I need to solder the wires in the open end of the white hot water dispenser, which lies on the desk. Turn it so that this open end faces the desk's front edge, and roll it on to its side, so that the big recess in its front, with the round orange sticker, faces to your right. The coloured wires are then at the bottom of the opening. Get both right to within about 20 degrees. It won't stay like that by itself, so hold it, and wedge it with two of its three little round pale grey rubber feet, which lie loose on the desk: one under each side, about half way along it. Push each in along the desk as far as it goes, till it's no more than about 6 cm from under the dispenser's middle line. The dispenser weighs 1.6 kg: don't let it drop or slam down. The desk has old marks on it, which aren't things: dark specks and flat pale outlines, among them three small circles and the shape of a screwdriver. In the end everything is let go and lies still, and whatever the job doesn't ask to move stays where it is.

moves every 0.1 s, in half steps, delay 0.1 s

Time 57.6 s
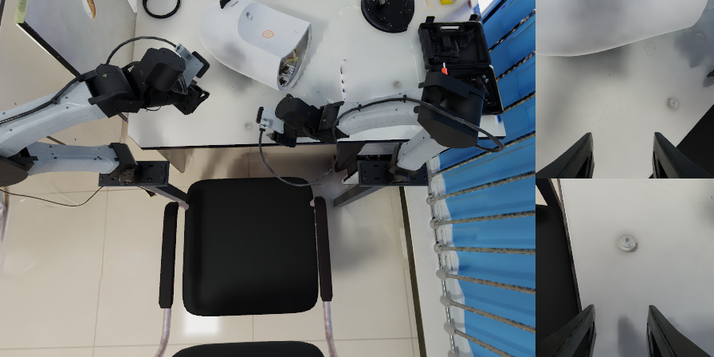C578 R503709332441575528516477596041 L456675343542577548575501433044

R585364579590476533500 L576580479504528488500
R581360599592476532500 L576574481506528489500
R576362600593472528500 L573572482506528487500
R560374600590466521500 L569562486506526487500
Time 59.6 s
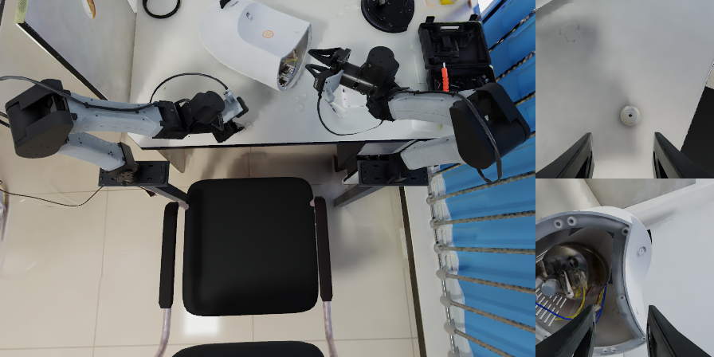C578 R526676369414514549506408538041 L476708337557574535552500414044

R502504502
R502504502
R500504500
R500504500
R500504500
R502504502
R502504502
R502504502
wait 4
R481504507498506500500 L508512501
R463506517498514500500 L516524502
R448508527498516500500 L521534505
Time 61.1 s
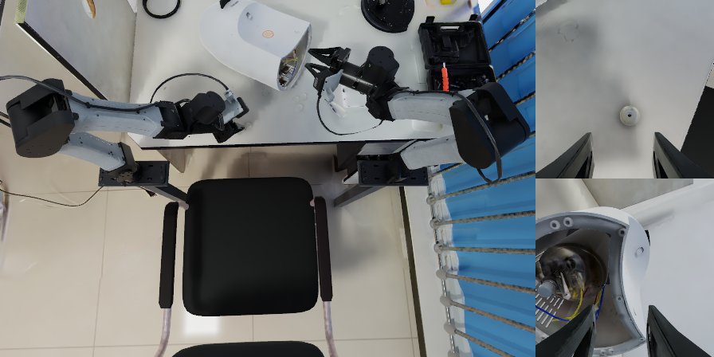C578 R525676370414514549507408538041 L477709336557575534551500414044

R450506535500520502500 L525530508
R471498534502518502500 L523514509503498492500
R477494533503516505500 L523506509503498492500
R480492529505512505500 L521502509503498492500
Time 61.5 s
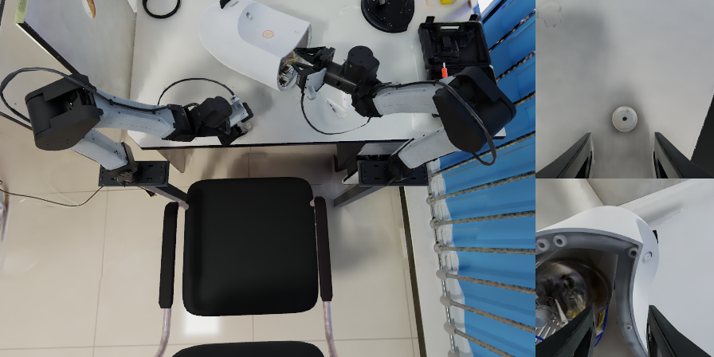C578 R516679373417516553507408539041 L479716336555576533551501414044

R476494527504508503500 L519506509501498494500
R479496521504506503500 L517504509501498494500
R486494516504504503500 L515498508501498494500
R486498512 L515496508503496494500
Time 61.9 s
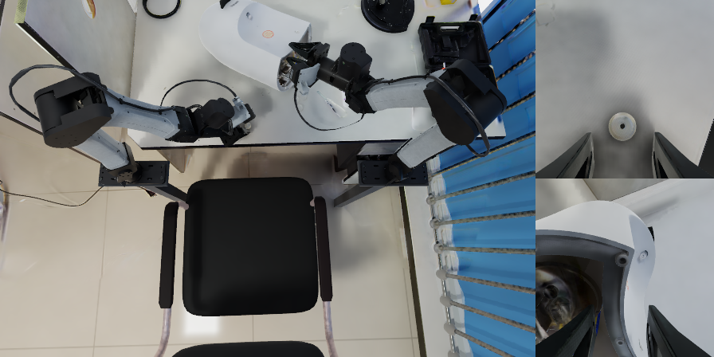C578 R513678376418515556509408538041 L480718337556576533550500414044

R486502512 L513498510503496494500
R484500512 L513502510501496494500
R482498514 L513502510
R486498510 L509502507
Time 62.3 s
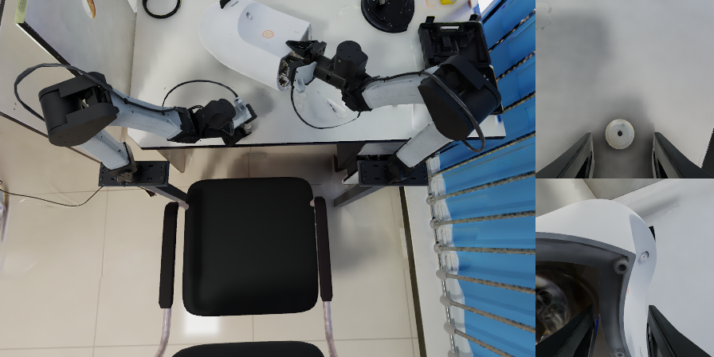C578 R511679378419516556509408538041 L482719337557575533550500414044

R491496507 L505502505
R497498504 L501502504
L499502504
L499502504
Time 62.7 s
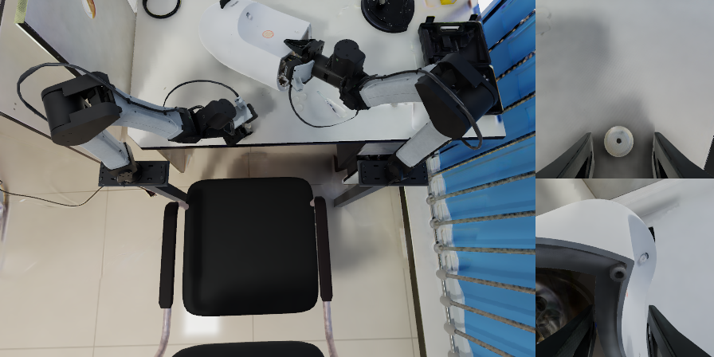C578 R510679379419515556509408538041 L483719337558574534550500414044

L499502504
hold
hold
hold
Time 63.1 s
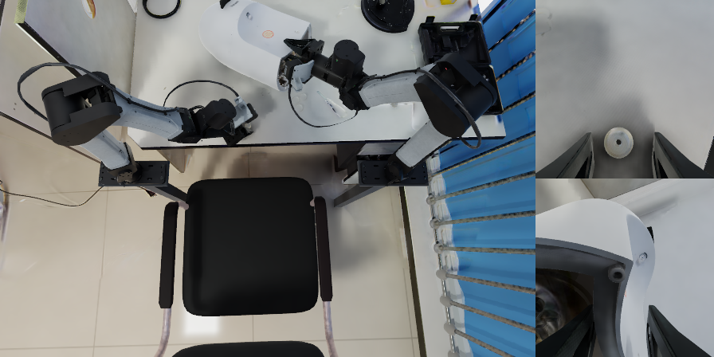C578 R510679379419514557510408537041 L483719337559574534551499414044

hold
hold
hold
hold
R498502498500500500460 L498502500500500502470
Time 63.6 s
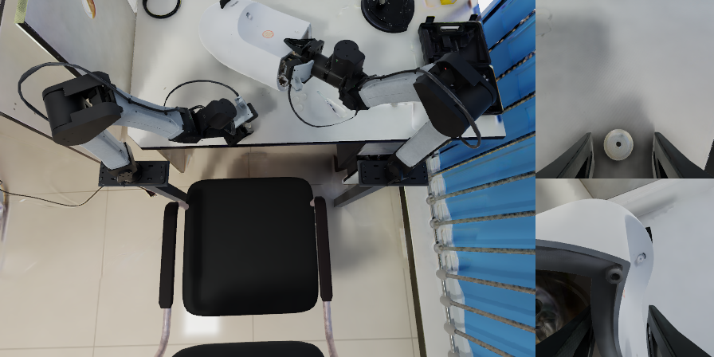C578 R510678379419514557510408537041 L483719338559574534551499414044

R498502498500500500460 L498502500500500502470
R500502500500500500480 L498502498500502502484
R500502498498500500494 L498502498500502502495
R500502498496500501494 L498502498500502502495
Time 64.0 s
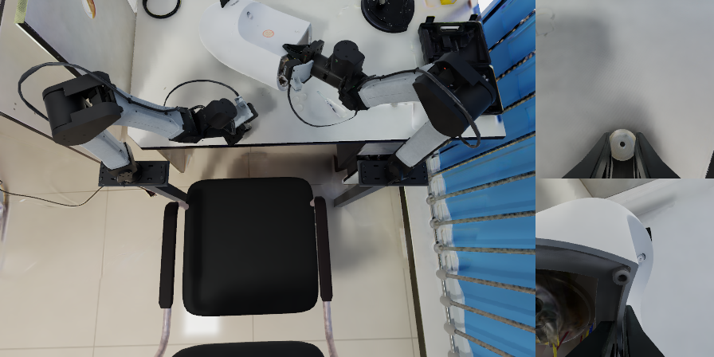C578 R510678379420514558510407536007 L483719338558574535552500414019

R500502498498500502494 L498502498500502502495
R500500500487512508494 L498502498500502500505
R500500502478522515494
R503498507471532522494
R508498511464540527494
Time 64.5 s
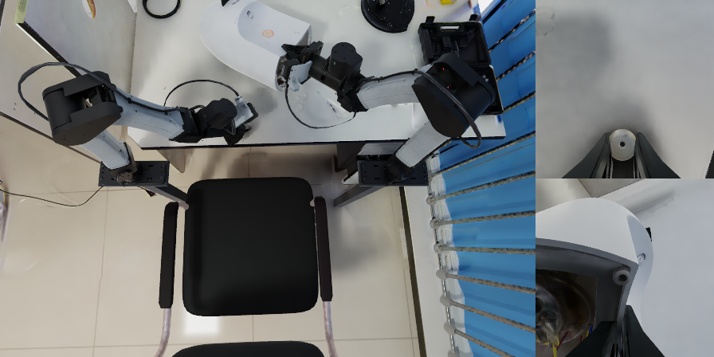C578 R509678379422513561514408538007 L483719338558574535552500414019

R512500514461542531494
R516502516461544533494
R520504517463544533494
R522504515463544533494
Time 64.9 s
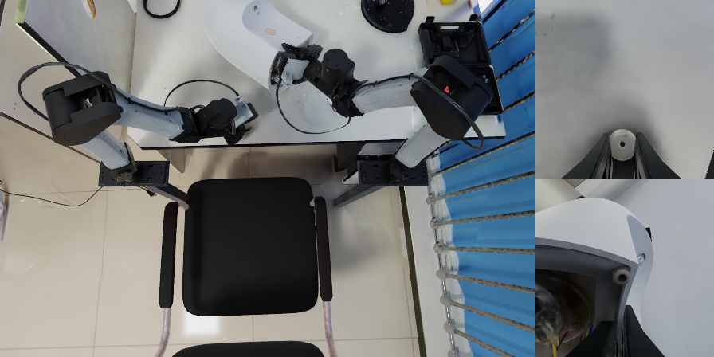C578 R509677380433513573534418546006 L483719338558574535552500414019

R522508515467542534494 L498486498
R524508514469542534494 L498472498
R525510512471542534494 L495450507500504498500
R525510512473542534494 L495428521503506494500
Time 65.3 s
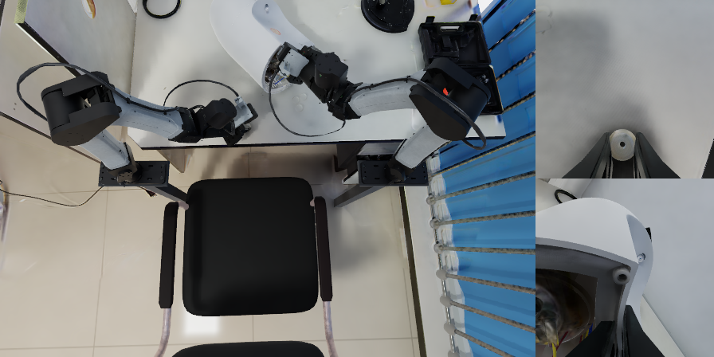C578 R511678381445515582556434549006 L482719337557575533551500414019

R527510512477542535494 L496420558506510487500
R529512512478542537494 L495420586509514479500
R532512513478542539494 L492438608511520477500
R535512511480542540494 L491448614514526474500
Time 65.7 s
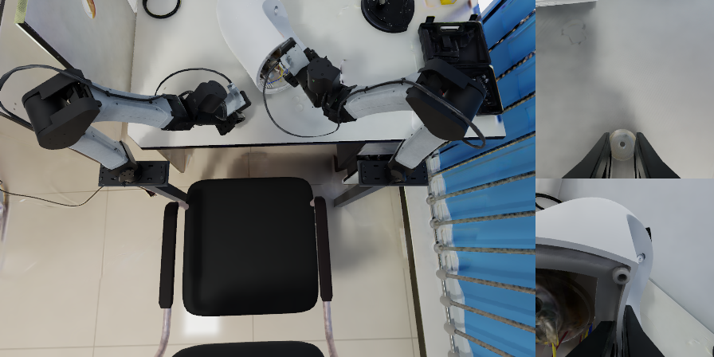C578 R512679381457516589575452545006 L477713346559575531549497413019

R537512511482542538494 L501452617517534470500
R541512510484542540494 L507456620517538468500
R543514508486544540494 L513456621519540466500
R543514508486544540494 L514450623521542465500
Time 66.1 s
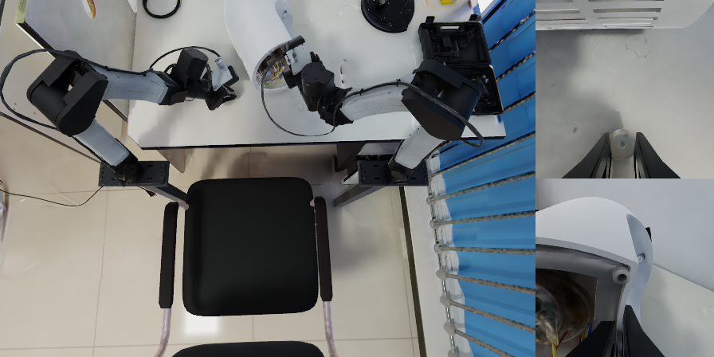C578 R515681380468517593590474535006 L471713365567570525541493409019

R547514507488544543494 L519450622524542463500
R550518505489544545494 L519454620523540465500
R552520504491542545494 L522462614521540469500
R554520502493542546494 L524466611516538472500
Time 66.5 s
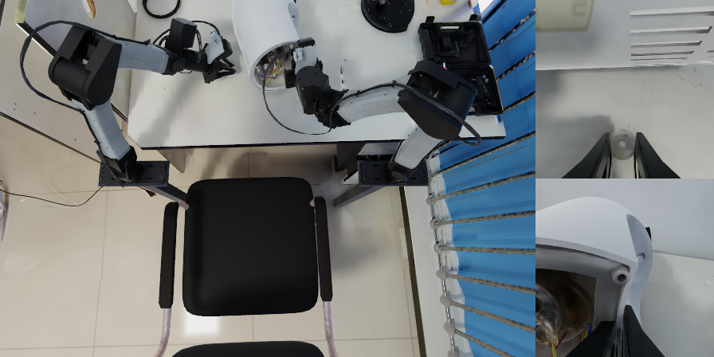C578 R518683380479518596597497522006 L470711386580558518527494404019

R555522500495540546494 L533472606514536474500
R557522496495538548494 L540476601512532475500
R559524497497536550494 L552492574509528479500
R561522497497534548494 L559502553507522483500
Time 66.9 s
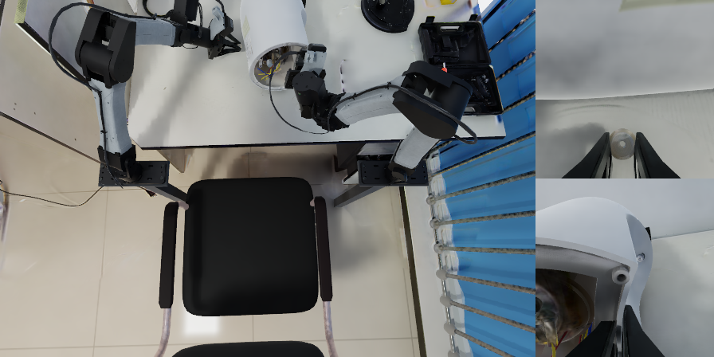C578 R521686379488519597597522508006 L475710405588547509512498401019

R561522497500530544494 L556508528504518486500
R561522497502528541494 L554508518504512488500
R553514500502522527494 L549500507503510490500
R542506502504518513494 L546496507505506493500
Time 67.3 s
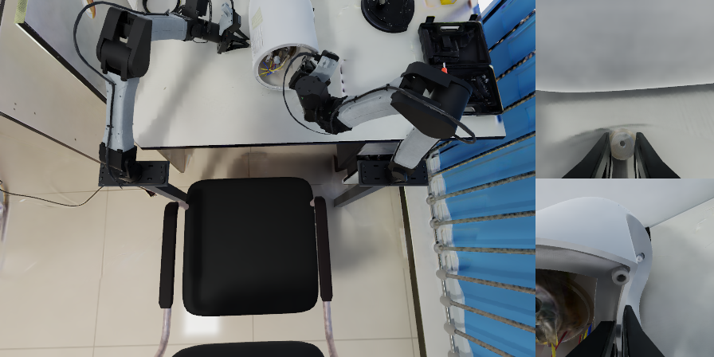C578 R526690378492519598589545499006 L482716410590544503505497400019

R536502503503516505494 L539488512507504493500
R532500503502514500494 L532486517507502493500
R532500505502514498494 L530486518507500493500
R532500505502514498494 L528488516507500493500
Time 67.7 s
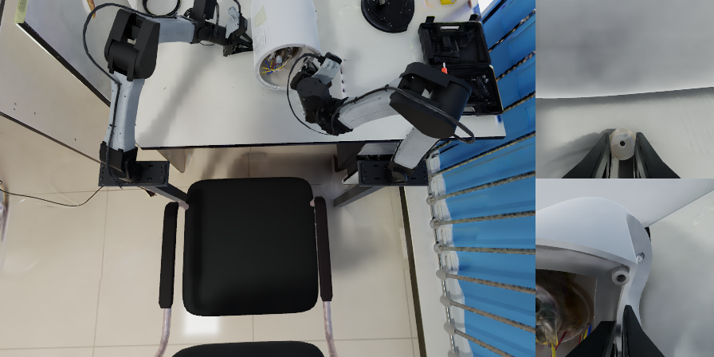C578 R527690378492519598587549497006 L486718410590543500502497400019

R530498504503514496494 L526488516507500493500
R528498504503512494494 L526488516507500495500
R526498504503512494494 L526490514507500495500
R526498504503512494494 L525494512507500497500
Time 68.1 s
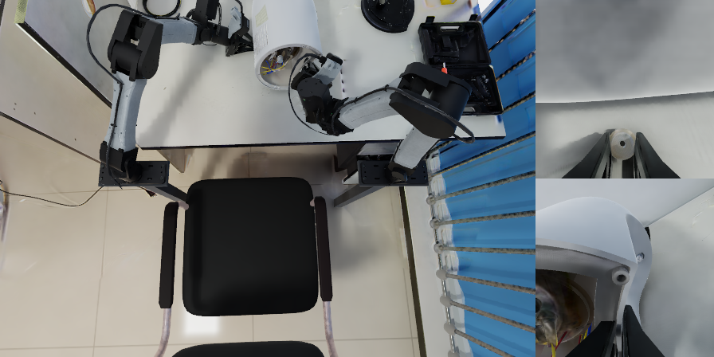C578 R527691377493519598586551497006 L488719410591542500502497400019

R524496503503510494494 L521494511507500497514
R522496503503510494494 L519494511505498497514
R522496503503510494494 L516492513504498499509
R519496505503510492494 L512492514
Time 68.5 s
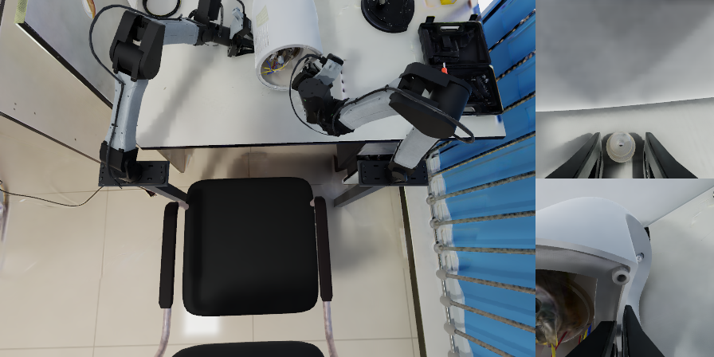C578 R528691377493519598586551497006 L490719410591541500501498400032

R519496505503510494494 L510492514
R518496505501510494494 L510492514
R516496504501508496494 L493486517
R512496504500506498494 L477480517
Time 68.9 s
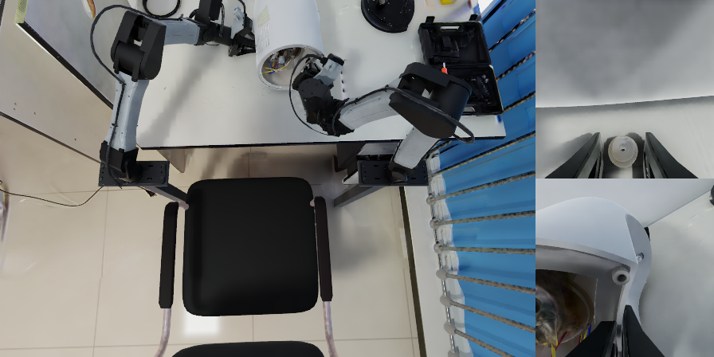C578 R529691377494518598587550496006 L490719411591541500501498400032

R510496503 L448482513
R508496503 L420484508
R506498503 L428488508
R504498501 L447496500
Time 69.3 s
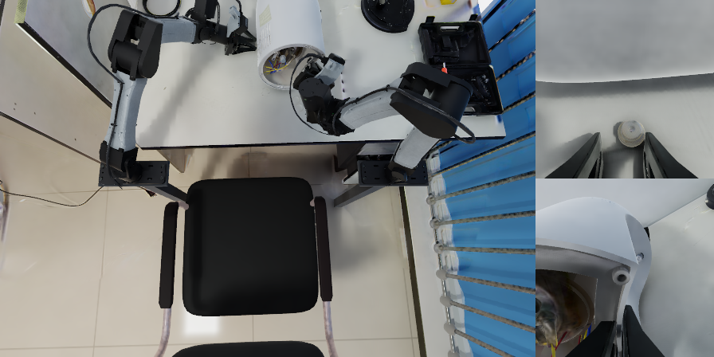C578 R529691378496519598587549494006 L485719413591541501502499400032

L477502493500502500494
L492506487500504500494
L494506485
L494506487
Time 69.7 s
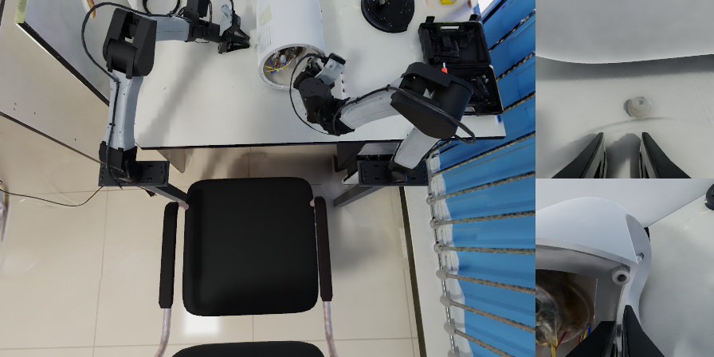C578 R530691378496519598587549494006 L481719414592540502502500400027

L494506487
L494506487
L494506487
L494506487
L494506487
L494506489
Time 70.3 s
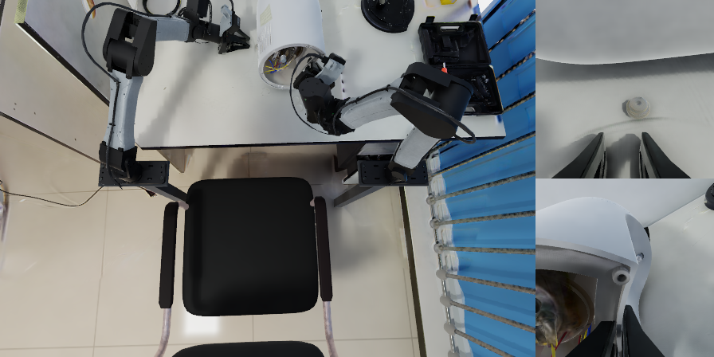C578 R530691378496519598587549494006 L481719413592539502501501400027

L493506493
L495506495495498503500
L494506497495498503500
L494506499495496503500
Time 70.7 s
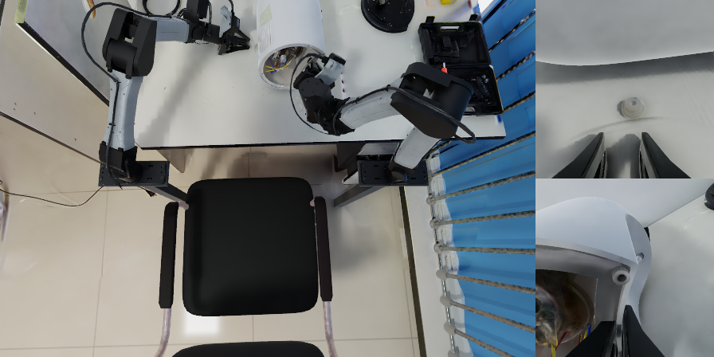C578 R530691378496519598587549494006 L481719413592538501500502400027

L496506499495496503500
L496506499497496504500
L496506501
L497504504
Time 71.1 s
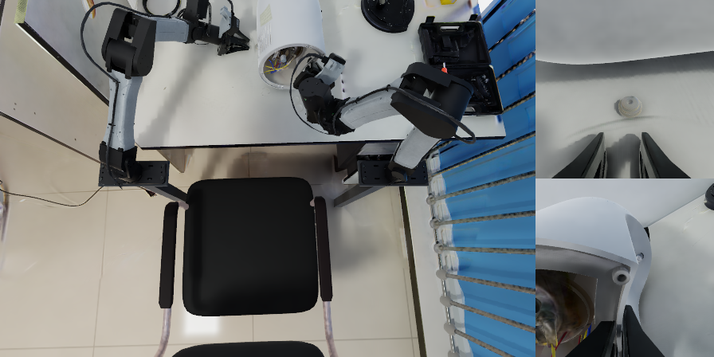C578 R530691378496519598587549494006 L481719412592539501500501400027

L497504504
L497504504
L507502493498488502489
L518500485498480502489
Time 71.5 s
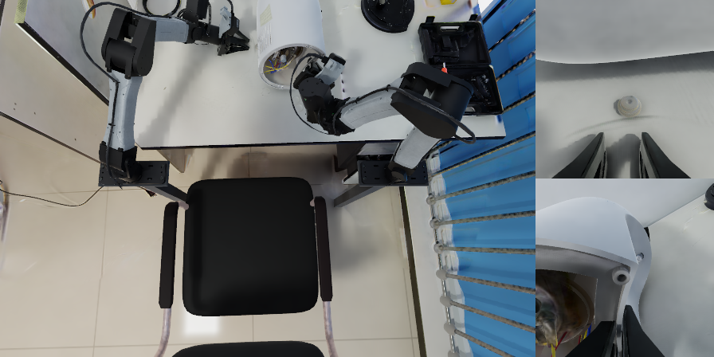C578 R530691378496519598587549494006 L481719412592539501501500400024

L528500490500482502494
L538500500500488500500
L548500503500494500500
L549502499
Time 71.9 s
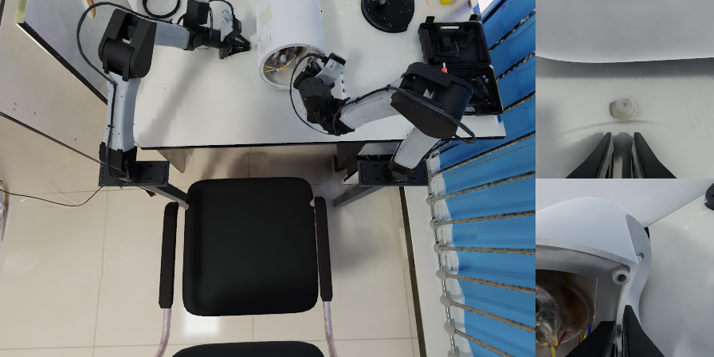C578 R530691378496519598587549494006 L482719410591541508509500400016

L538502500
L538502500
L534502501
L536502501
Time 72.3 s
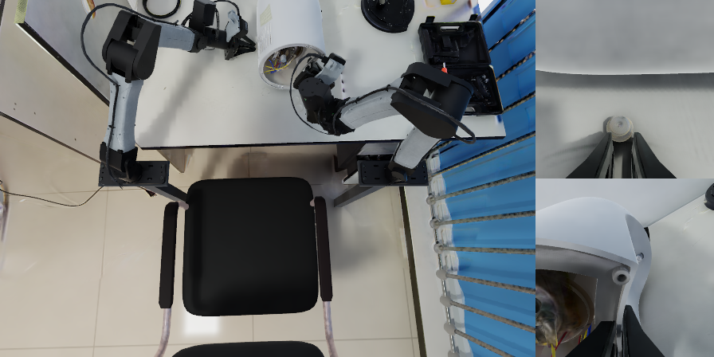C578 R530691378496519598587549494006 L487719409590542510511499401016

L536502501503504494500
L535502499503504494493
L535502499503504494493
L537502497503504494500
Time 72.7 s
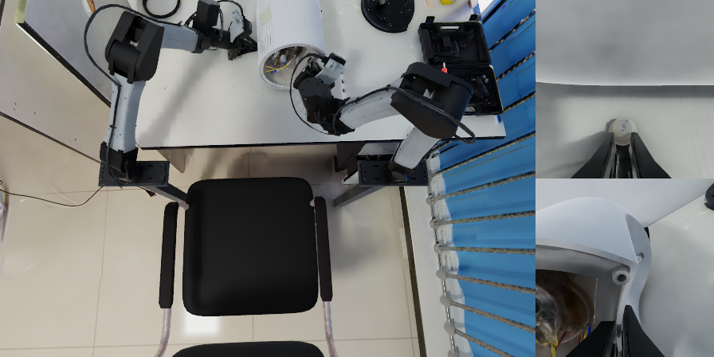C578 R530691378496519598587549494006 L489719409590543510512499401011

L533502499501504494500
L526502500503504494500
L522502501503504494500
L518502501503504494500
